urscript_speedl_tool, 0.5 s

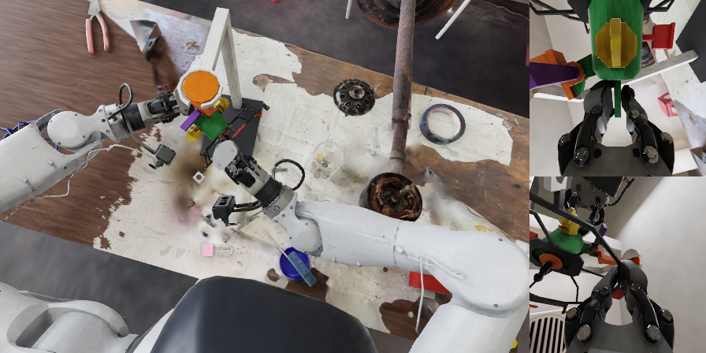R -89 559 219, -73 -33 59, -10 -81 -58, 4. L -165 605 348, 91 16 37, -25 94 22, 9. Camera 833, 0 96 27, 100 0 0

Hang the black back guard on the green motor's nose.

speedl(in_tool([0.012, -0.021, -0.001, 0.00, 0.00, 0.00]), a=5) # right
rq_move(255) # right
speedl(in_tool([0.000, 0.000, 0.000, 0.01, 0.00, 0.00]), a=5) # left
rq_move(255) # left
